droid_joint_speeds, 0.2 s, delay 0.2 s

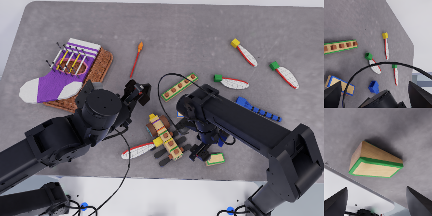R joints 40 99 69 -83 3 -6, 167 -176 72, -29 -30 -91, 73 -69 0, 57. L joints -55 66 63 -28 -18 -78, 259 46 275, 73 -47 -50, 19 -56 81, 65. Camera -12 -14 824, 39 1 -92, 3 -100 0

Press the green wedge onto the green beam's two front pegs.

[0.38, -0.08, -0.18, 0.13, 0.32, -0.62, 0.35, 0.00, 0.00, 0.00, 0.00, 0.00, 0.00, 0.26]
